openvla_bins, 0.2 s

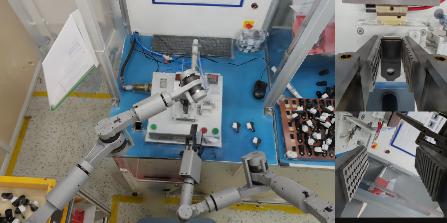R 114 76 1130, 19 -85 49, -43 -52 -74, 48. L 76 -43 1195, 5 21 98, 100 7 -6, 21. Camera 1302, -2 -45 -89

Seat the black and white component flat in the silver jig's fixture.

128 128 128 128 128 128 158 128 128 128 128 128 128 49
